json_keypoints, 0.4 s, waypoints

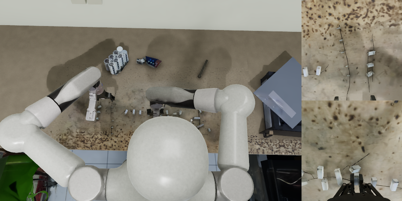R 367 12 33, 0 0 -100, -4 100 0, 9. L 422 278 117, 4 -5 -100, 7 100 -4, 69. Camera -10 37 1220, 36 0 -93, 2 -100 1
{"right": {"points": [367.3, 12.3, 152.6, 367.3, -2.4, 32.6, 366.1, 26.9, 32.6]}, "left": {"points": [417.3, 283.9, 236.6, 424.9, 322.4, 114.9, 418.6, 234.2, 118.8]}}

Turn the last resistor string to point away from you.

{"right": {"points": [368.3, 12.1, 166.3, 368.6, 1.9, 46.3, 367.7, 21.8, 46.3]}, "left": {"points": [417.7, 284.2, 236.6, 425.1, 322.9, 114.7, 418.2, 233.8, 118.9]}}
